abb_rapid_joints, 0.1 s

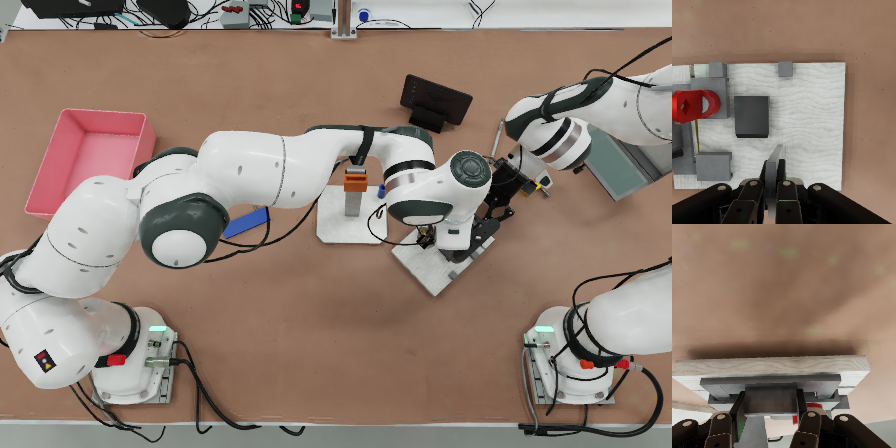R joints 6 17 5 -143 46 121 20, 293 -322 45, -51 53 -68, -73 -68 1, 45. L joints -53 55 -33 -69 30 119 53, 222 -210 105, 0 -6 -100, -65 76 -5, 8. Camera -96 30 1036, 36 0 -93, 0 -100 0
T_ROB_R: MoveAbsJ [6.1,17.3,5.2,-143.1,46.3,120.7,20.2], vmax, fine, tool0;
T_ROB_R: g_MoveTo 44.7;
T_ROB_L: MoveAbsJ [-53.0,54.9,-32.7,-69.1,29.7,118.8,52.8], vmax, fine, tool0;
T_ROB_L: g_MoveTo 8.4;

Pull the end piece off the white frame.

T_ROB_R: MoveAbsJ [4.1,19.3,2.5,-140.1,43.7,120.6,19.2], vmax, fine, tool0;
T_ROB_R: g_MoveTo 4.3;
T_ROB_L: MoveAbsJ [-52.8,52.4,-32.9,-73.2,29.0,116.9,50.9], vmax, fine, tool0;
T_ROB_L: g_MoveTo 0.0;
